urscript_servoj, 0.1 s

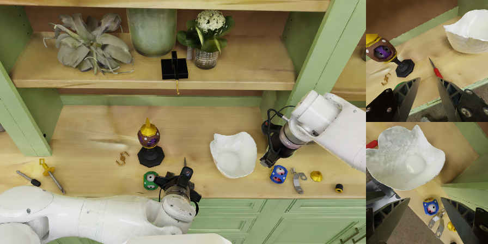R joints 27 -31 -42 -87 62 50 37, 507 -320 131, 25 8 -96, 72 -68 13, 71. L joints 24 -63 7 -118 -101 20 84, 457 -17 87, 76 -7 -65, -32 -90 -28, 33. Camera 2 2 909, 65 -4 -76, -3 -100 2
servoj([0.4764, -0.5451, -0.7262, -1.5236, 1.0741, 0.8663, 0.6404]) # right
rq_move(47) # right
servoj([0.4180, -1.0950, 0.1261, -2.0540, -1.7680, 0.3408, 1.4694]) # left
rq_move(157) # left

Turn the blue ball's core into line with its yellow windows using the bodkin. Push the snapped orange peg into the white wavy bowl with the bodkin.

servoj([0.4606, -0.6649, -0.8205, -1.3454, 0.9545, 0.7490, 0.8727]) # right
servoj([0.4648, -1.1850, 0.1335, -1.9931, -1.7553, 0.1661, 1.5294]) # left
rq_move(155) # left
